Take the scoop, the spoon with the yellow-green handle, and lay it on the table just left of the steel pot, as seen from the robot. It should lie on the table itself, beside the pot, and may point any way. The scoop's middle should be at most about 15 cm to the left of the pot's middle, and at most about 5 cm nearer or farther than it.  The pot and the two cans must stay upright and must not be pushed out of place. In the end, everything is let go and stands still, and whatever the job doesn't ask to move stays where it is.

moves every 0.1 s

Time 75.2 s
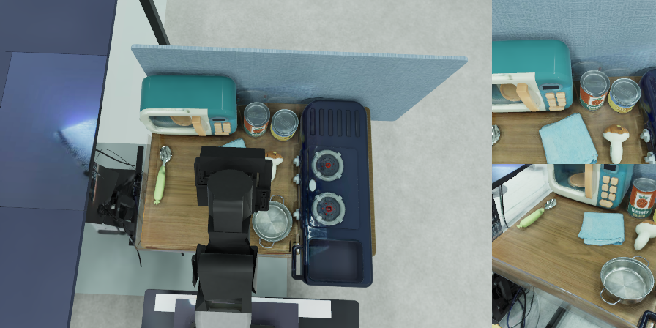C577 R493662281499565576600503498073

R487507500497500500500
R473514500494501500500
R465519500492502500500
R464526500489504500494
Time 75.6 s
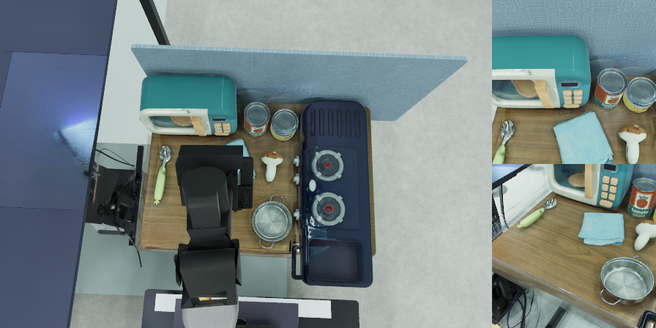C577 R483664282496567574600503502071

R469529499488506500494
R469530498487507500500
R480524496490507499500
R480525496490507499500
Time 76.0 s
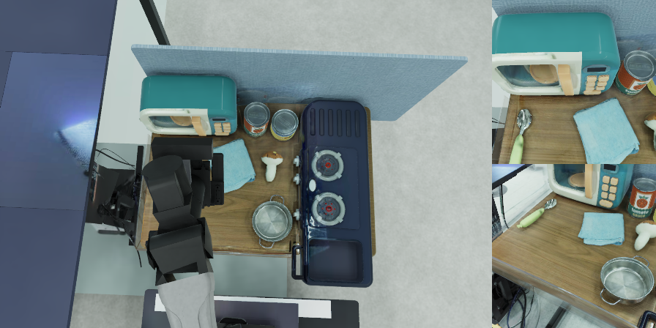C577 R473670283497573568600504500067

R478527495489507499500
R471531496488506499500
R477527495489504499500
R480529495489505498494
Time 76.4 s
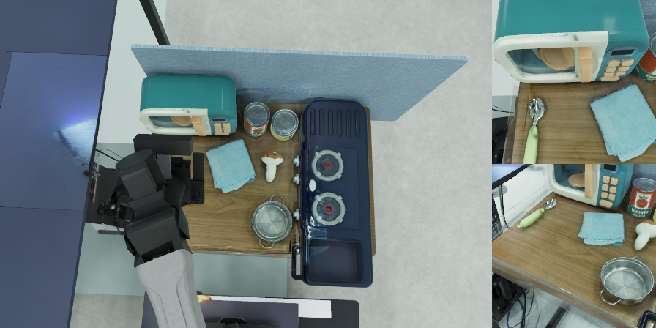C577 R463678283498579562600504498065

R480530495489506498494
R474534497489505498500
R479530494490504498500
R481531494490504498500
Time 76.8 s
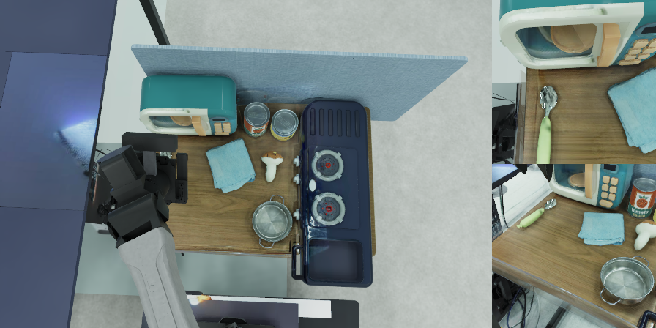C577 R455685283500583556600503496061

R482532495490505498500
R478535497490505499500
R482532495491504498500
R486530495494503498493
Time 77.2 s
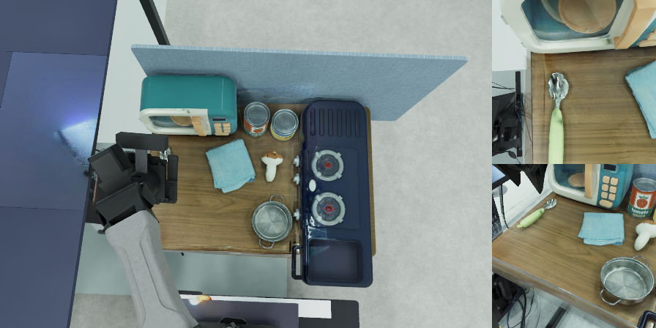C577 R449694283502587549600502493061

R489524497497503499493
R490523499
R492524499
R495526497497502498500
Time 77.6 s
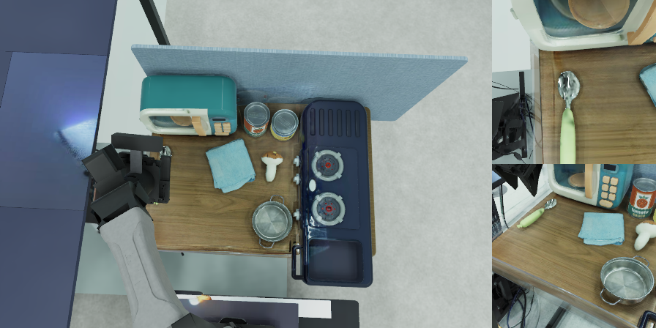C577 R444698284501587549600504492054

R497525495497501497500
R498524495497501497500
R498523494497501497500
R498523494497501497500
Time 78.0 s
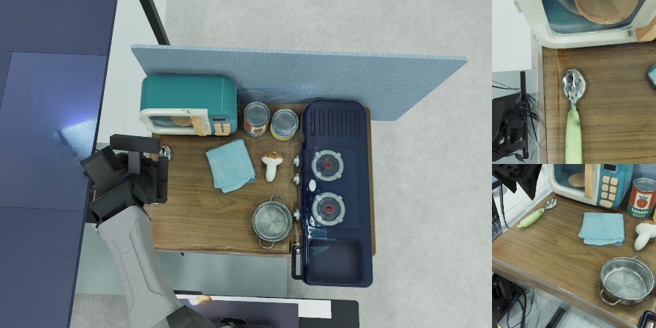C577 R443700284501587549600504492054

R499524494497501497500
R501521494497501497500
R502519494496501497500
R503516494497501497500
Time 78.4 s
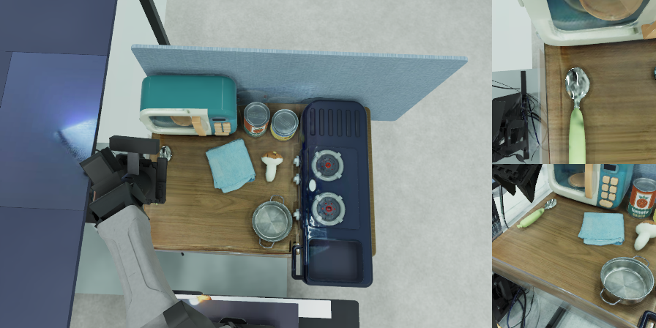C577 R442702284501587549600504492054

R503515494497501497500
R504515494497501497500
R504515493496501496500
R504514493496501497500
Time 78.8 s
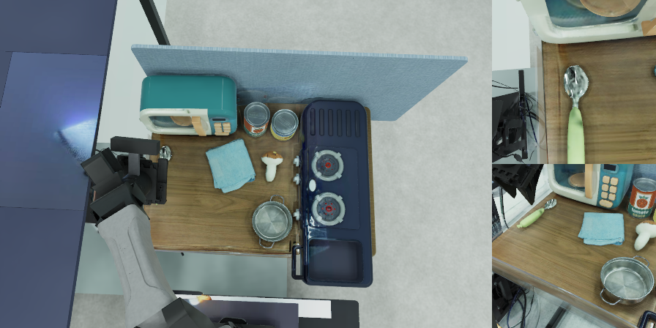C577 R442704284502588548600503491054

R503509495497501498500
R503504496
R501500499
hold
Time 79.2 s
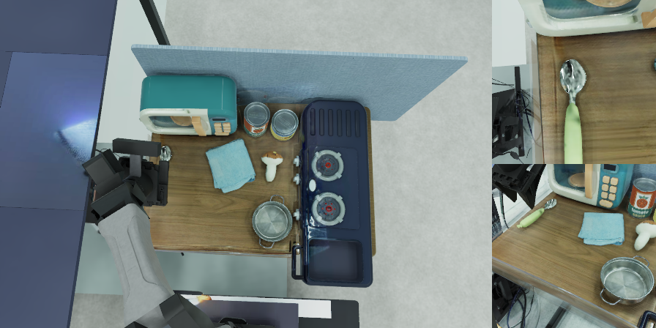C577 R442706283503589546600501490054

hold
hold
R501508510498499499494
R501515519497498500494
R500516524497498500500
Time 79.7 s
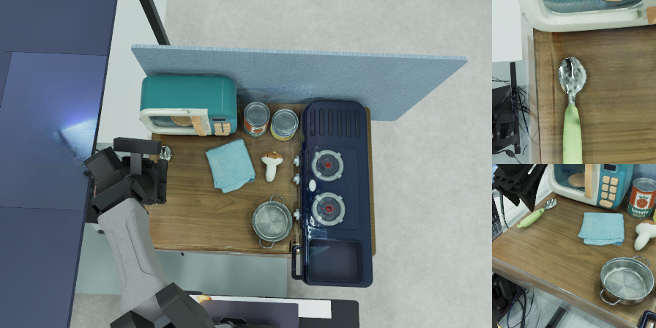C577 R443710284505590543600498491047

R499515522499497502500
R497509519501497503500
R494507516502497504500
R492506516502497504500
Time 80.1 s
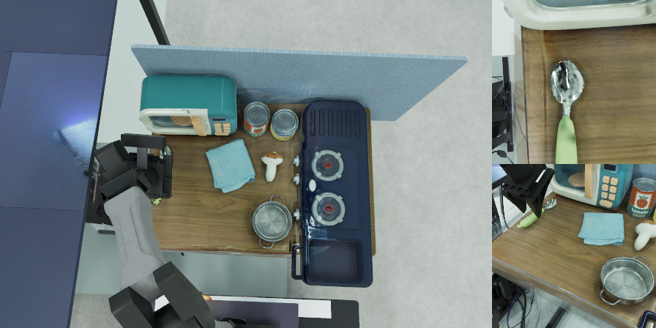C577 R444716286507591540600497491048

R493506515502497504500
R494504515502498504500
R494501515503498505500
R494501514503498505500
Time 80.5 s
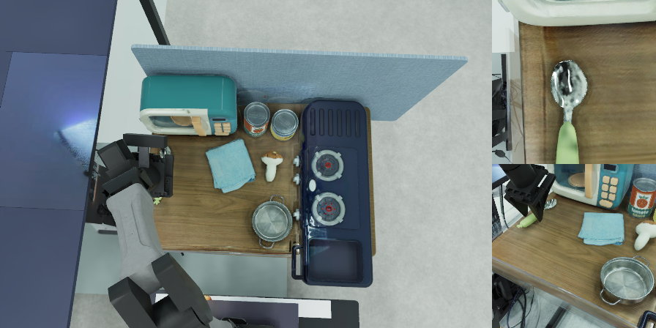C577 R444719287506592539600497492048

R494502513503498505500
R494503512503498504500
R495502510502499503500
R496501508502499503500
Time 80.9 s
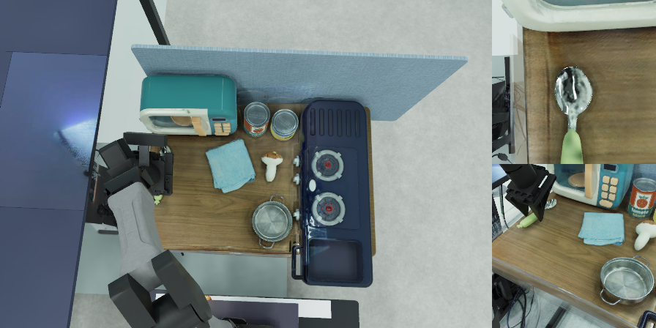C577 R443720289505591540600498493048

R497499507502499503500
R496498508502499503500
R497498507502499503500
R497498507502499503500
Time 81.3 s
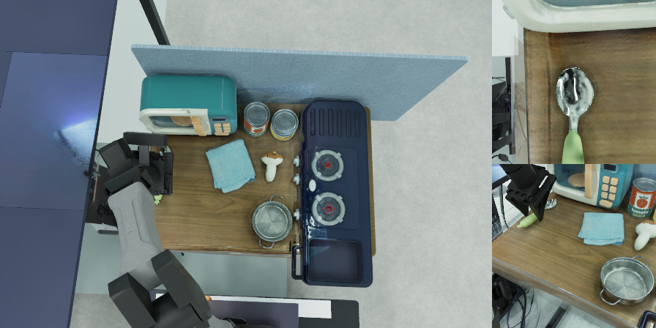C577 R443720289504591541600499493048

R497498506501499503500
R498498504
R499499502
R499499502
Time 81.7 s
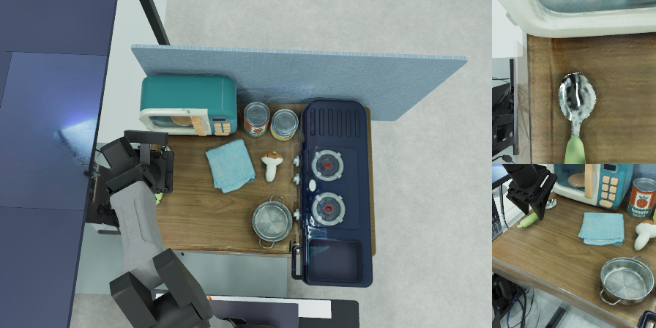C577 R442720290502591541600501493048

R499499502
hold
hold
hold
hold
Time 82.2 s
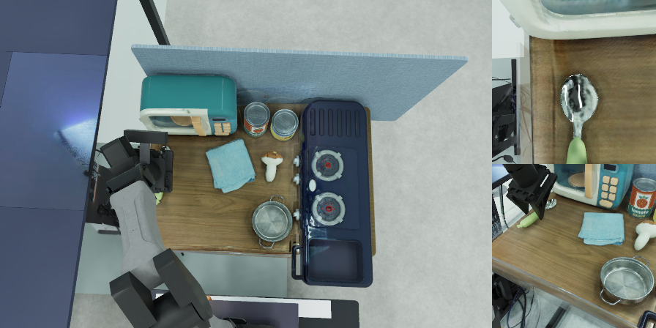C577 R442720290502591541600501494048

hold
hold
R500500499500500499460
R500500499500500499460
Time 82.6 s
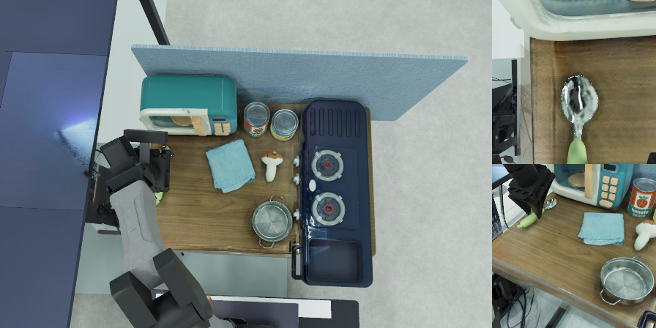C577 R442720291502591541600501494025

R500500499500500499466
R501500499500500499484
R501500499500500499484
R501500499500500499484
R502493498500501499490
R504486497
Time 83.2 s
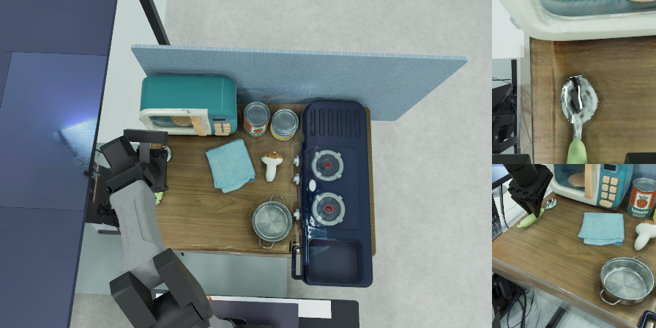C577 R442720291502591541600501494017

R512476493500505500490
R518467489501508500490
R524460486502510501490
R528458485503511501490
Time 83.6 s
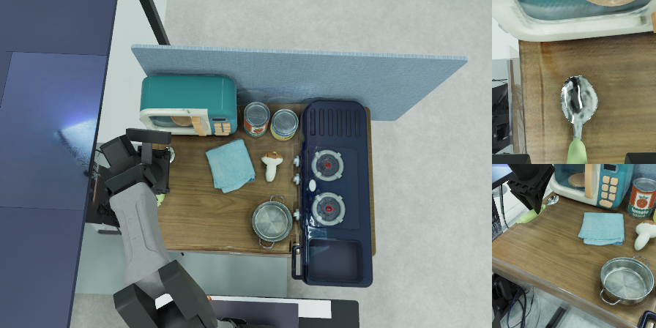C577 R446713289504591541599501489017

R523472487502508500490
R516487488500506499490
R509498489498503499490
R507500490498502499490
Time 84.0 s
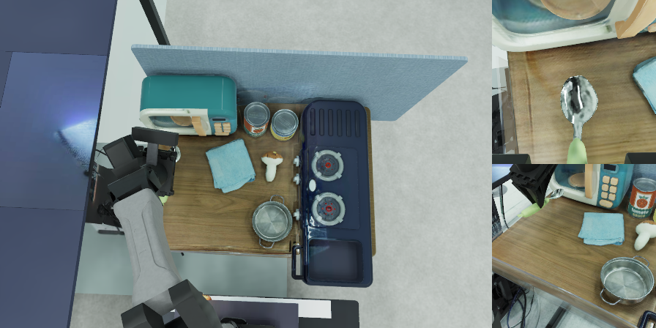C577 R449708287506590542599501484017

R506499492
R505498493
R504497494
R503495498
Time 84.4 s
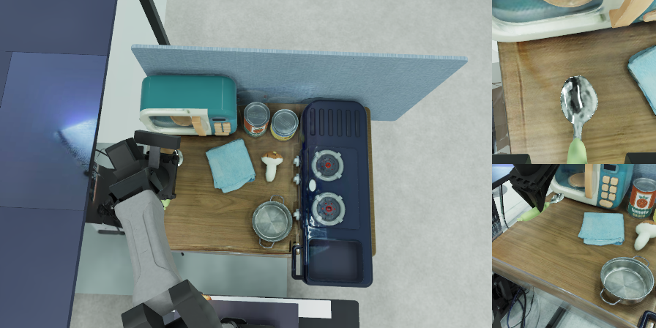C577 R451709285507591540599499483017

R501494501
R500496502
hold
hold
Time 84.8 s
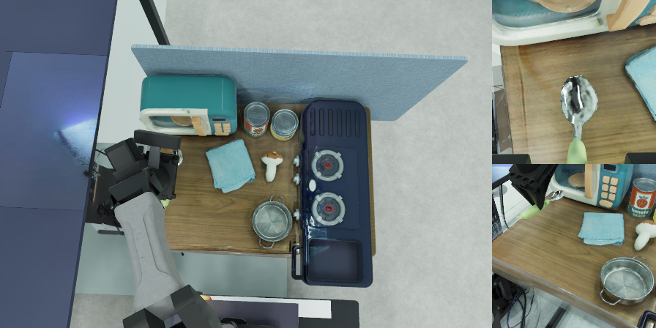C577 R451707285507591541599500483017

hold
R513501493500506500490
R526501485500511500490
R526500485500511500490
R528498486502513501490
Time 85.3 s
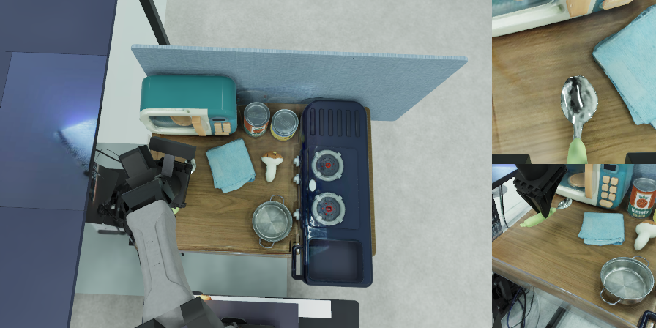C577 R457708281511591539597499475017

R528499486502514501490
R529502483501515501490
R532503483501516500490
R533504482502517500490
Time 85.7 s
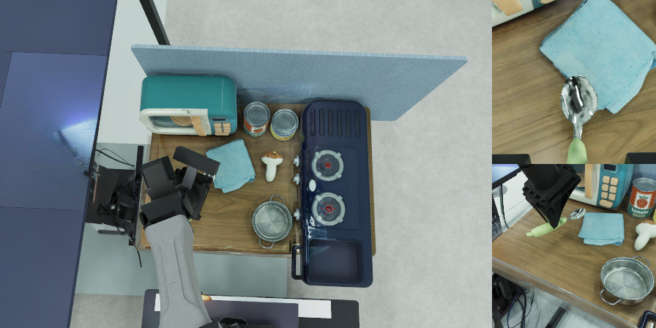C577 R469708274518591537591499458017

R531505482501516500490
R531508483502515501490
R527511487502512501490
R525512487502510501490
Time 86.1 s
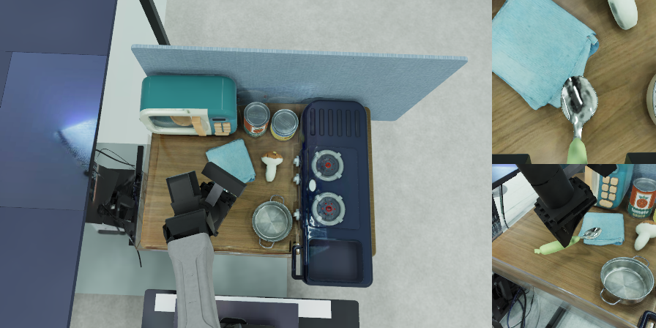C577 R479711267523591534584499445017

R517510493502507501490
R510510500503504501490
R505511504504501501490
R503512505503500501490
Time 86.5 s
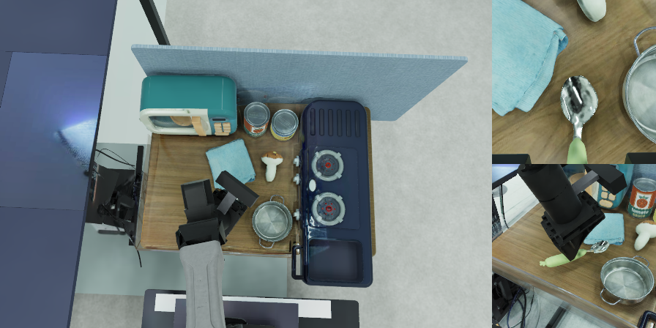C577 R484714264525591532580499440016

R502511504
R501509506503499500490
R500510505502498500490
R501510504
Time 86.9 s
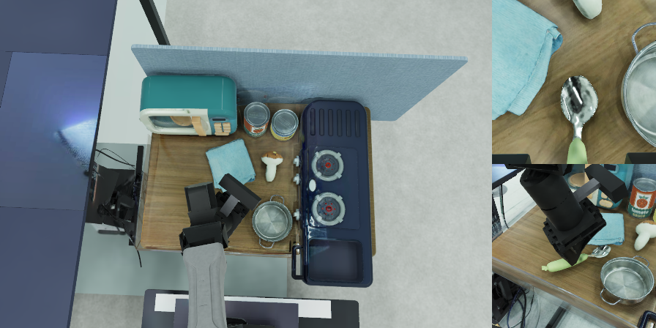C577 R485717263525591533579500439016

R502511503
R502510503
R500509502
R499506503
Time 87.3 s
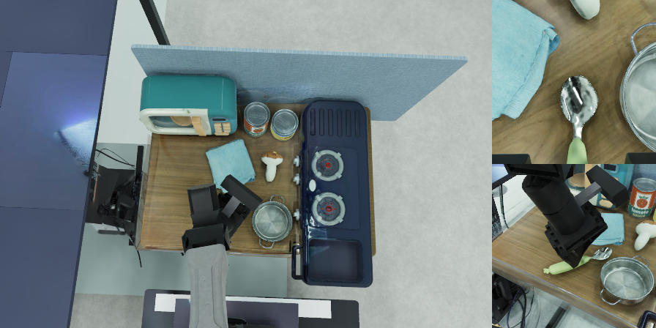C577 R486719263526590534579501439016

R499506502
R499506502
R499506501
R499505500
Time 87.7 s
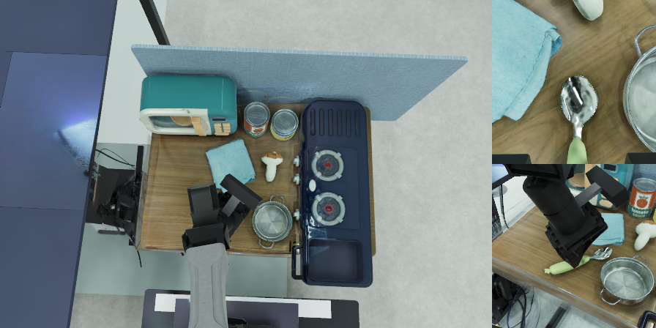C577 R486719264526590534580501439016

R499504500
R499502500
hold
hold
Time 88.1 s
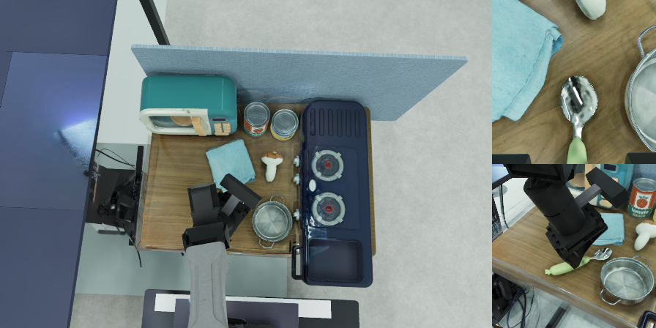C577 R486720264526590534580500440016

hold
R499500499500500501528
R499500499500500501528
R499500499500500501526
R499500500500500501505
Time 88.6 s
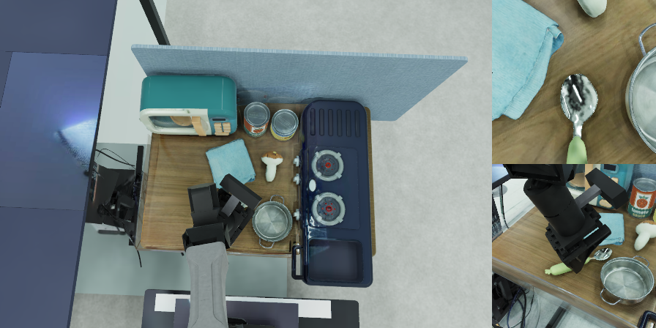C577 R486720264525591534580500440045

hold
hold
hold
R499491498
R497482496
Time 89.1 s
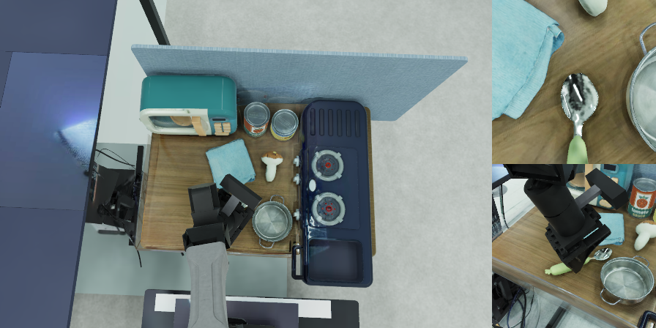C577 R486720263525591534580500440044

R494465492
R491448490
R489440491502501500515
R490442487500501499515
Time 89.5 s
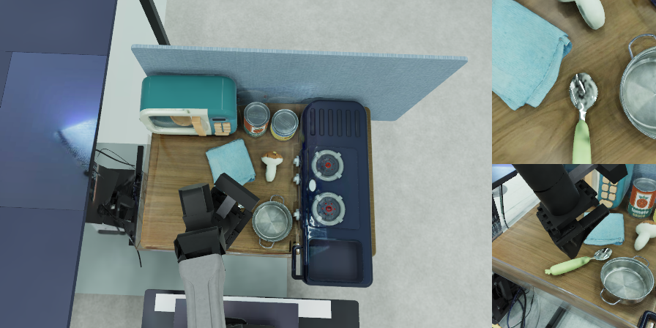C577 R483706263523590537581504441056

R495458483497502498522
R499470481496502497513
R502483483496502497508
R503488488497502497500
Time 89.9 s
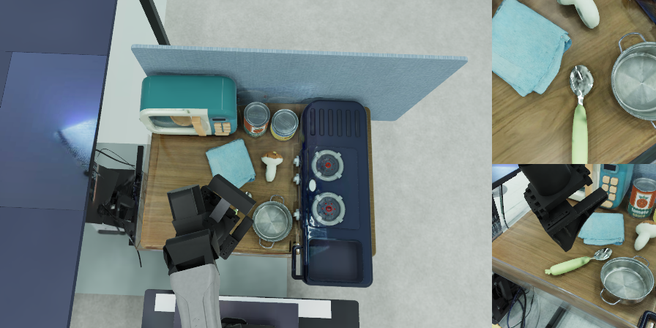C577 R482699259523591534580502441074

R502490494
R501490499
R501490501
R501491502
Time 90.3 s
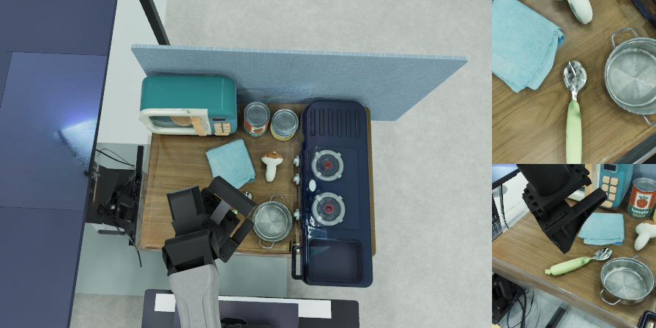C577 R482698258524592532580500440074

R501492502
R501495501
R501497500
hold
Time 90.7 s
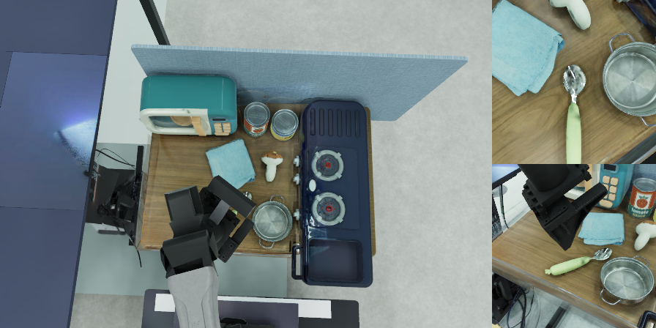C577 R482696258526591533579500439074

hold
hold
hold
hold
